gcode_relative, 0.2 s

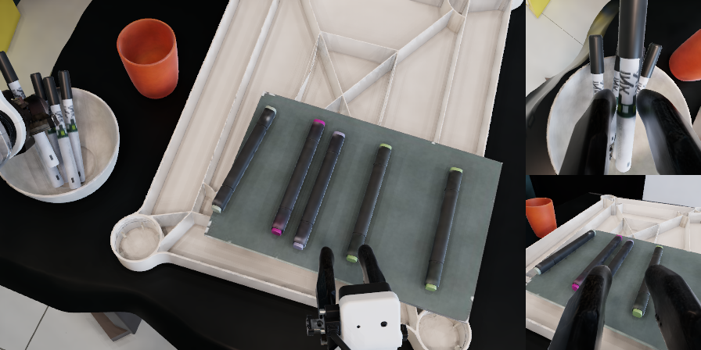R 297 -3 138, 79 59 -19, 60 -80 0, 23. L 261 380 117, 56 37 -74, 73 -65 22, 13. Camera 92 -40 733, 36 23 -90, 54 -84 0

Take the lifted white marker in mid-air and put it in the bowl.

T1 G91 G1 X0.0 Y0.0 Z0.0 A0.0 B0.0 C0.0 S22.2
T2 G91 G1 X-0.2 Y-0.4 Z1.4 A0.1 B-0.5 C-0.2 S0.0
